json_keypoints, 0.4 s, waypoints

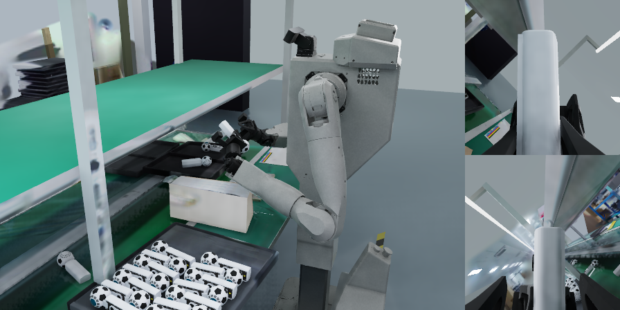R 403 -32 357, 42 81 41, 70 0 -71, 58. L 394 22 341, 37 -87 34, -70 -2 71, 29. Camera -271 1679 903, 35 -87 -34, -93 -37 0
{"right": {"points": [353.1, -129.6, 307.7, 375.8, -32.2, 384.8, 430.9, -32.6, 329.2]}, "left": {"points": [350.3, 125.7, 300.8, 377.2, 21.2, 358.7, 411.4, 22.1, 323.7]}}

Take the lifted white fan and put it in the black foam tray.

{"right": {"points": [379.1, -88.6, 328.5, 401.4, 7.5, 407.4, 457.1, 8.1, 351.2]}, "left": {"points": [350.2, 125.8, 301.2, 387.2, 21.5, 348.6, 401.2, 21.8, 334.4]}}
